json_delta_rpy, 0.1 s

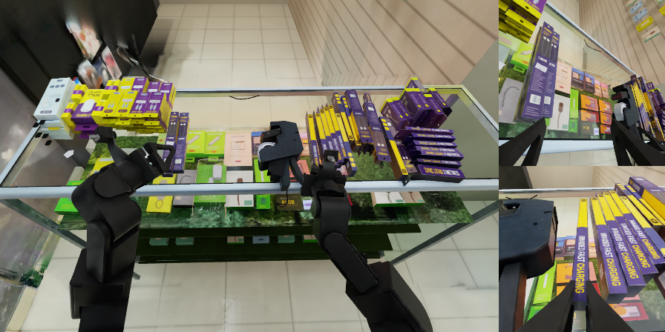R 736 -217 22, 94 -5 -35, -6 -100 -1, 9. L 697 172 121, 82 -37 -43, 0 -76 65, 66. Base. Camera 344 -25 567, 59 -1 -81, -1 -100 1

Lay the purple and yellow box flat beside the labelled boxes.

{"right": {"position": {"x": -0.5, "y": 0.2, "z": 3.1}, "rotation": {"roll": -0.1, "pitch": 0.4, "yaw": 0.1}, "grip": 0.04}}
